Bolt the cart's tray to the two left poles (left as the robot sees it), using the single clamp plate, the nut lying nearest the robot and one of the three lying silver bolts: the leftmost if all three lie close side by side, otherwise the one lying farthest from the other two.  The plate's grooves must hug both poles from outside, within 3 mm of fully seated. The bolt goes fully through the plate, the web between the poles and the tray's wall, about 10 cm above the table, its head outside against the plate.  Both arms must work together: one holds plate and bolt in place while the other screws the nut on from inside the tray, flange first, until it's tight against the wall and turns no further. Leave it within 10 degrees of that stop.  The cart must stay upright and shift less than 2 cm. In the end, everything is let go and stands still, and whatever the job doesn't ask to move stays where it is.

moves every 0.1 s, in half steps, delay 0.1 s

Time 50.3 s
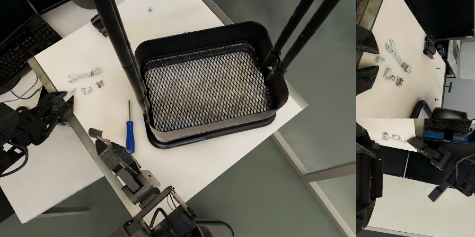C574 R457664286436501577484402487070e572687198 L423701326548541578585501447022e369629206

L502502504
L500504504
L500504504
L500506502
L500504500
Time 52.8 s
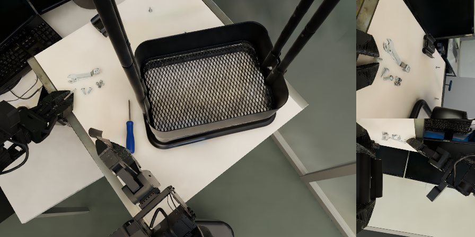C574 R457664286436501577484402487070e571687198 L424701327549540577584501446011e369629207

L498500500500500500489
L500500500500500500489
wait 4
R496500504 L500490492
R492500508 L499480486502502498490
R491502513 L501472482
R491502513 L505468484
R491500513 L507468484
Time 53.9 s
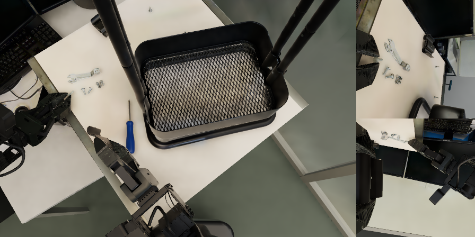C574 R456664288436501577484402487070e570687200 L423698324550541577584500446011e368626205

R491500513 L507466486504502498490
R491500513e495496524 L505466484504504496490
R492502508e499496524 L503476488
R490500509 L507478488504504498490
R491504511 L511474481506504496490
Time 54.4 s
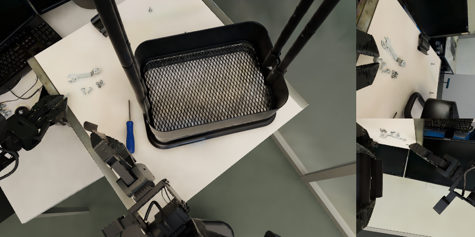C574 R454664290436500577484402487070e569687203 L423693320552539576583500444011e367620202

R491502513 L511472477508506494490
R491500511 L511476477508506494490
R491498513 L511478477506506494490
R491500513e495494522 L513476475506508494490
R491500513e498494526 L511474477508506494490
